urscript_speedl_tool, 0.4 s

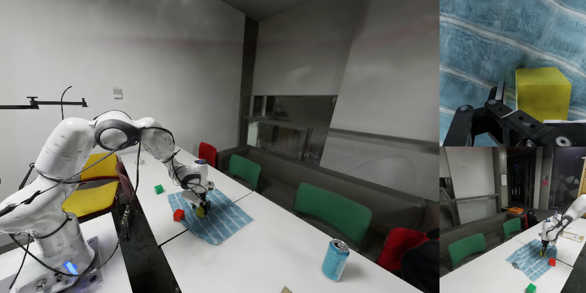R -108 672 737, -3 100 1, -84 -3 54, 88. Camera 708, 1 31 95, 100 -3 0

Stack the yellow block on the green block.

speedl(in_tool([0.000, -0.001, -0.001, 0.01, 0.01, 0.00]), a=5)
rq_move(0)
